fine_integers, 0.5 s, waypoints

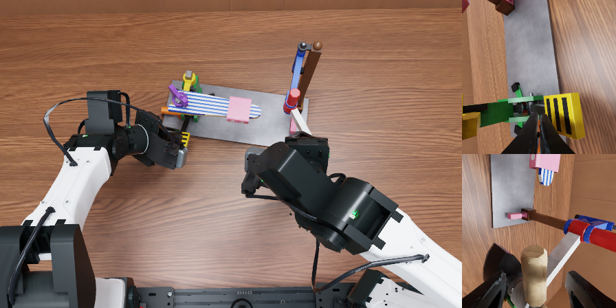R 258 -96 258, 72 -5 -69, 69 -2 73, 52. L 352 144 113, 38 -64 -67, -72 24 -65, 0. Camera 27 32 912, 33 -1 -95, -2 -100 0
25815,-9598,25753,17671,16925,7033,5173,35157,14396,11292,-14432,24728,-12756,0

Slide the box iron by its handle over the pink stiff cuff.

25850,-9541,25406,17664,17060,6984,5076,35153,14395,11291,-14434,24730,-12756,0
